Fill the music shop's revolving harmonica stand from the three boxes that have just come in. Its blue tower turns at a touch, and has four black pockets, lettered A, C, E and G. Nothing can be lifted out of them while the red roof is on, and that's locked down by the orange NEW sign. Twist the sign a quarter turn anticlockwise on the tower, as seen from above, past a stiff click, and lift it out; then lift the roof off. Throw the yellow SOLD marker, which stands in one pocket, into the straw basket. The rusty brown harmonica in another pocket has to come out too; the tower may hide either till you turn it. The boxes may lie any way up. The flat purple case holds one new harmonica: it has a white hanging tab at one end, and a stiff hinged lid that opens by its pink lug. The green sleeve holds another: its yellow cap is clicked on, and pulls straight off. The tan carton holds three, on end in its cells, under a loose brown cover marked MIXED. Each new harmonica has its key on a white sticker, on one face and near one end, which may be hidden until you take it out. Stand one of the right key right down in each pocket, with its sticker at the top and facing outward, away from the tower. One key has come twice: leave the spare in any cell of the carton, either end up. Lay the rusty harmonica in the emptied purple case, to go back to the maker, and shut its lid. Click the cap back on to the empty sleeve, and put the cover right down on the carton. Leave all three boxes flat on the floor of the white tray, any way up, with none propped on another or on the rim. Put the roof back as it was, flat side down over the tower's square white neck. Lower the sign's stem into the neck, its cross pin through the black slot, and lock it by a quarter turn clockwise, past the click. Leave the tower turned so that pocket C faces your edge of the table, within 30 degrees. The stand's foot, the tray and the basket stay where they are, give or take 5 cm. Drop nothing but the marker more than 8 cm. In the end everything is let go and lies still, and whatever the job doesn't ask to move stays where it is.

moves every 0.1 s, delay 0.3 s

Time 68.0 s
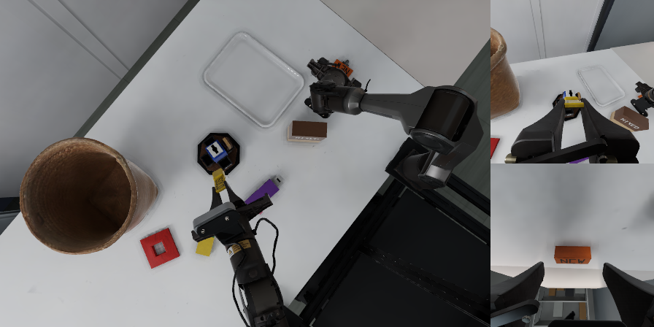C587 R569723326539576552420501559084 L486659242465551579588488547025

L461473481512490509490
L463477482510490508490
L476485488507494505490
L476488488506493505490
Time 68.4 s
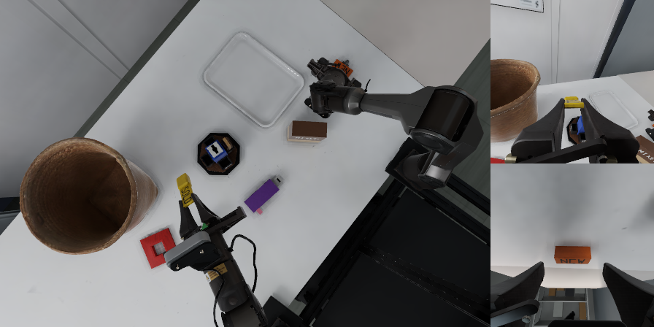C587 R569723326539576552420501559084 L472647236451531582584489554025

L470491487506492506490
L463491485506490507490
L473495490504493505490
L472499491503493505490
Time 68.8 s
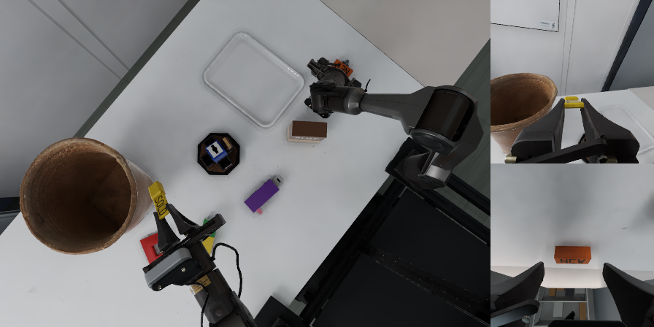C587 R569723326539576552420501559084 L462642231442520579579490560025

L467501491503492505490
L459502490503490506490
L471501493503492504490
L470502497503493504490
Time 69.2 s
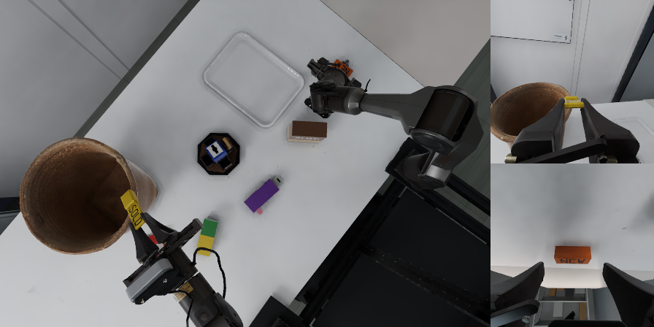C587 R569723326539576552420501559084 L451640227434512574574493567025

L466502499503493505490
L459505499503492505490
L471503500502494504490
L472505505501495504490
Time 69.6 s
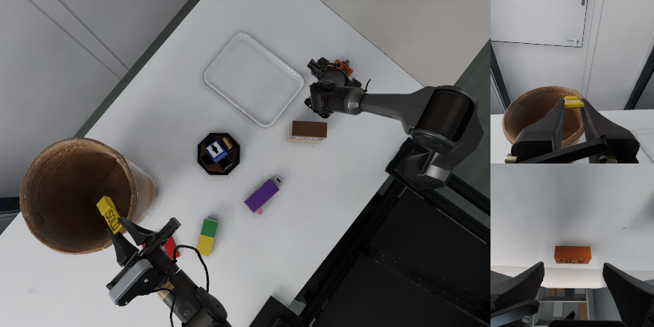C587 R569723326539576552420501559084 L441642225427508568568496573025

L469507509501495504490
L466509511501495504490
L474508508502496503490
L480506509502497502490
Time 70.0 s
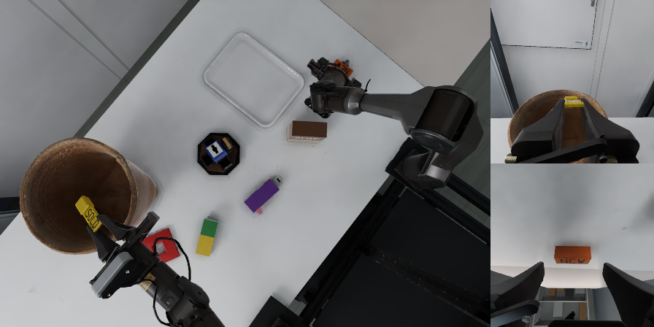C587 R569723326539576552420501559084 L430646226423505563563499577025

L483503509502498503490
L484502510502498503490
L486502509502498502490
L488501507
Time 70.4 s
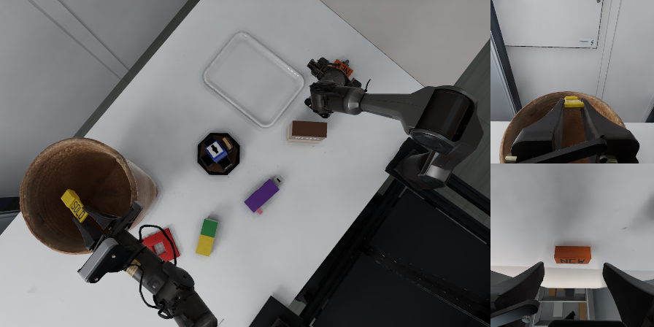C587 R569723326539576552420501559084 L421650230420503560560501580025

L491500506
L493499506
L493499505502499502490
L493499505
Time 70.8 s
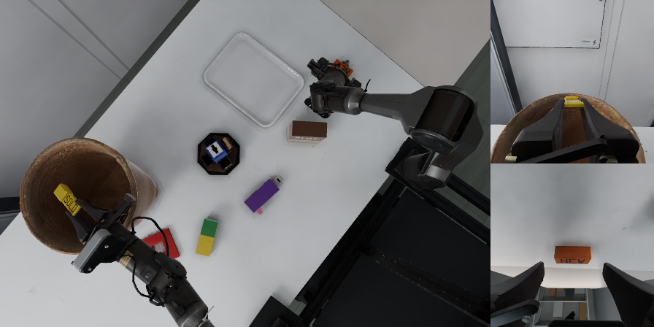C587 R569723326539576552420501559084 L417653232419502559559501581025

L493499505
L496498504
L498497502
L499496501
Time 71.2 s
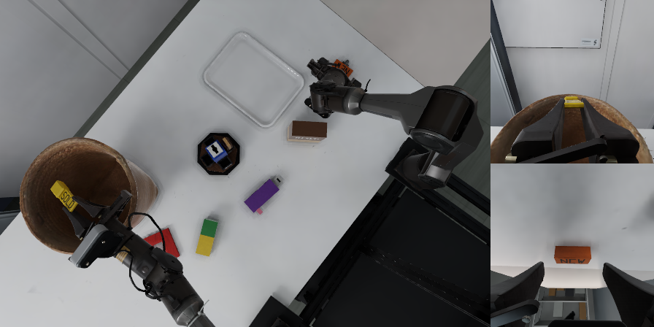C587 R569723326539576552420501559084 L415654234419501559559502581025

L499495501
L500495501
L500496501
L500496500
L500496500
L500496501
L500496501
L500496501
L500496501
L500496501
L500497501
L500498501
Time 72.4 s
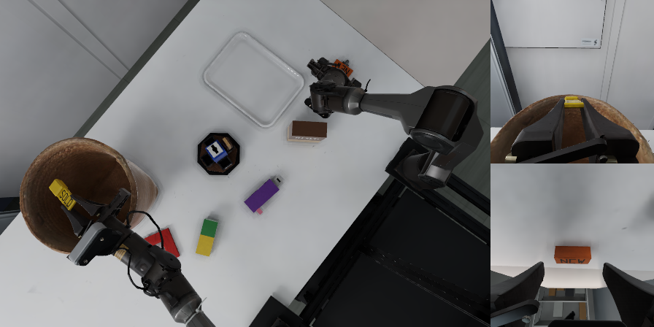C587 R569723326539576552420501559084 L414654235419500559559502581025

hold
hold
hold
R492489504501504508487 L501500501500500500537
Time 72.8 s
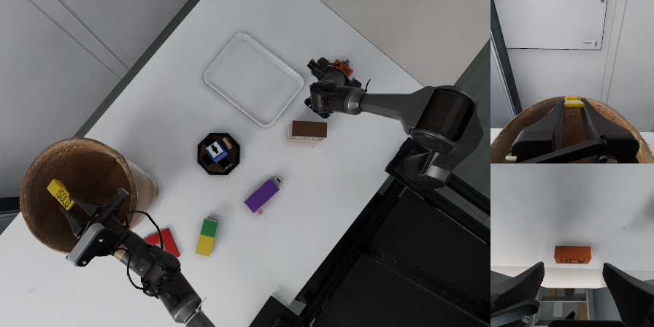C587 R569723326539576552420501559084 L413654235419499558558501581025

R484478508502507515487 L501500501500500500537
R475471509503509521493 L501500500500500500528
R469470507502509523500 L500500500500500500508
R465473502500508523500
R462475498499507524500
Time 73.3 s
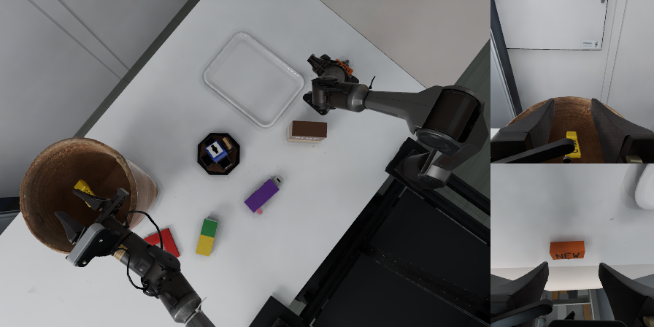C587 R566718327535578552423493563071 L413653234419499558558501581056

R471483497499504518500
R470485493497503517500
R466484489496503518500
R467485489497502517500
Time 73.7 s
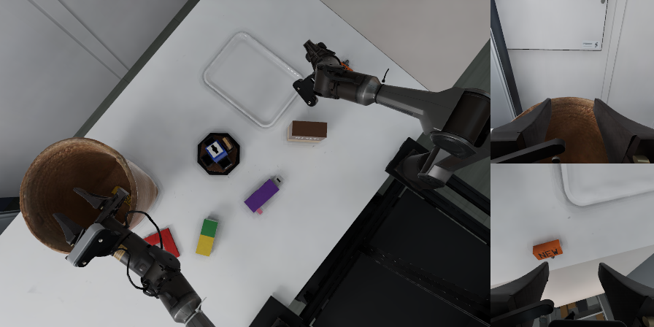C587 R555709328520584550433475570071 L413653234419499558558501581060

R464486483496501516500
R461487478495500517500
R459487475494499517500
R460488471493499517500
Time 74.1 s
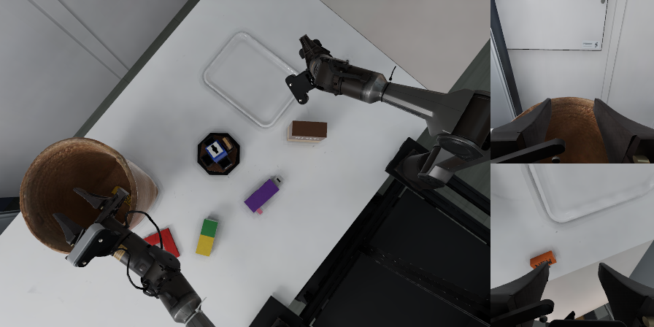C587 R547704326508588546441467574071 L413653234419499558558501581060

R462490468492498516500
R462491466491498515500
R470493473494498512500
R472494471494497510500
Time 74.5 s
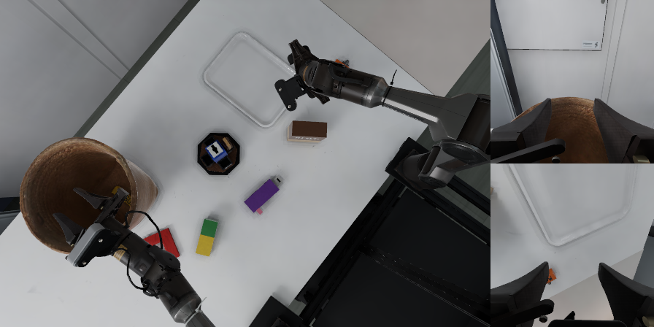C587 R537701318494592540447464576071 L413653234419499558558501581060

R473495467493497510500
R471496461491497510500
R475496469493498509500
R477497467493497508500
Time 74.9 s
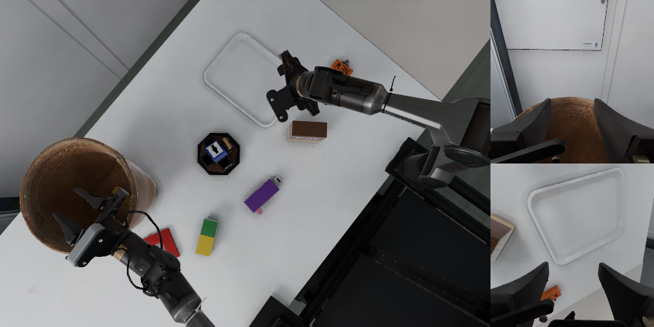C587 R529700309484593532449465578071 L413653234419499558558501581060

R478499464492497508500
R477500459491496508500
R481500466492497506500
R485502465492497505500
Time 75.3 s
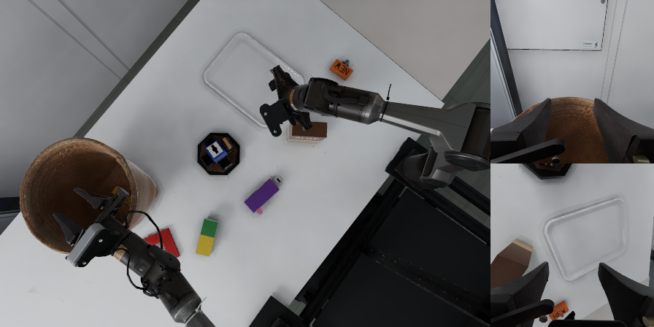C587 R522700298478595523448468580071 L413653234419499558558501581060

R486505461492496504500
R485507456491496504500
R489507464493496503500
R492509464493497501500
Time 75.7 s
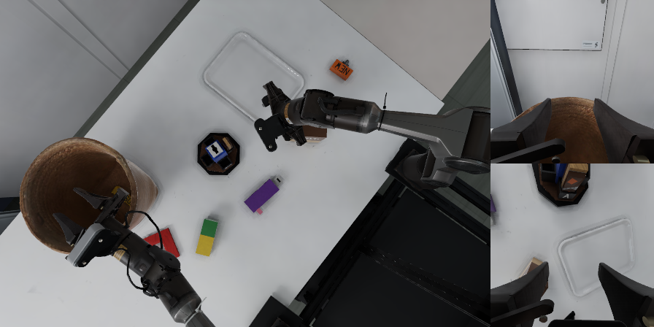C587 R518700287472595514447473581071 L413653234419499558558501581060

R493513460492496500500
R493515456491496500500
R494515464493497500500
R496517465493497498500
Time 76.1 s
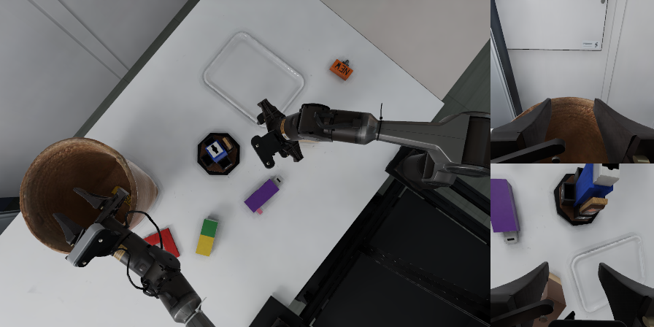C587 R515701276470595505444478580071 L413653234419499558558501581060

R498519462493497497500
R499522457492496497500
R499518465493497498500
R500520466494497497500
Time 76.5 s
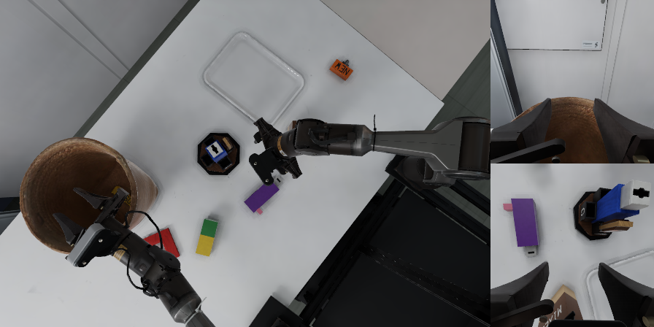C587 R514704264471596497441484579071 L413653234419499558558501581060

R501521465494497496500
R502522465494497496500
R503520467495497496500
R501515477496498498500
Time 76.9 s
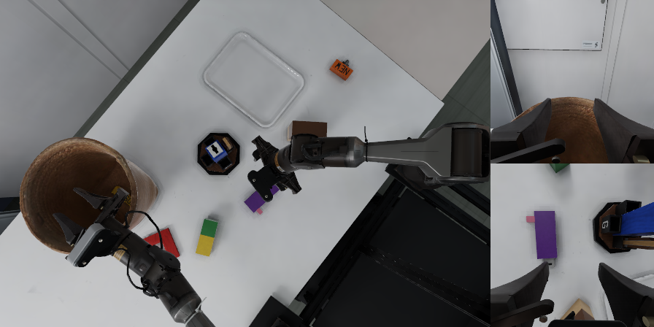C587 R514709253474596489437492577071 L413653234419499558558501581060

R500516483498499498500
R499517487
R499518488498500499500
R500516489
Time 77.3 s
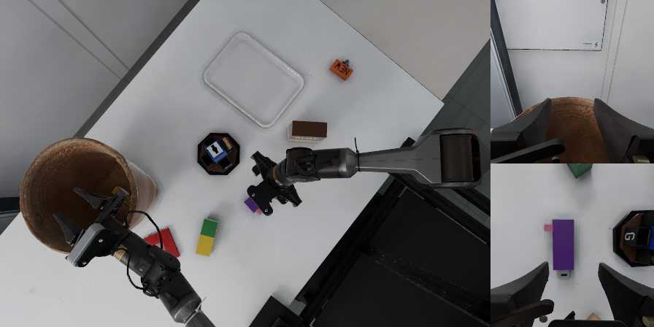C587 R515713244478596484434498575071 L413653234419499558558501581060

R500515490498500499500
R500514490
R500514490
R500514490499499499500
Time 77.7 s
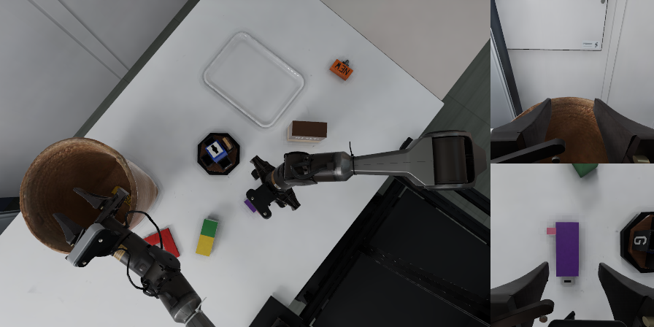C587 R515716242479596483434499575071 L413653234419499558558501581060

R500512492
R500509494
R500507495
R500506495
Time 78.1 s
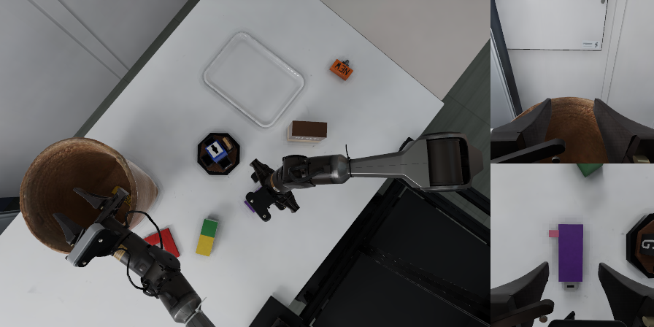C587 R515719240480596482434500575071 L413653234419499558558501581060

R500506495
R500506496
R500506496
R500506496
R500506496
R500506496
R500506497
R500504498
R500502499
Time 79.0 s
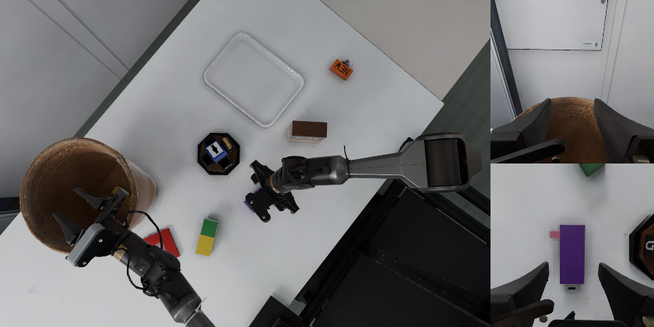C587 R515719239480596481434501575071 L413653234419499558558501581060

hold
hold
R499508499
R499515500
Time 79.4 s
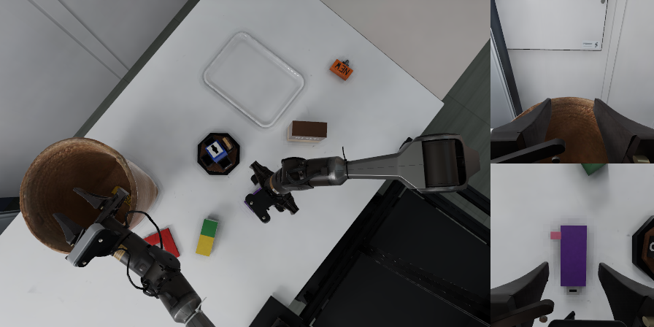C587 R515721238480596481434501575071 L413653234419499558558501581060

R499514500
R499513499
R498511499
R498510498
R498507499
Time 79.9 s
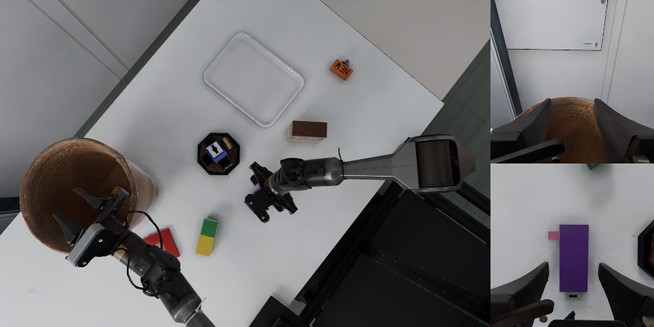C587 R514724238480596481434501575071 L413653234419499558558501581060

R499507499
R498507499
R498508499
R498508498
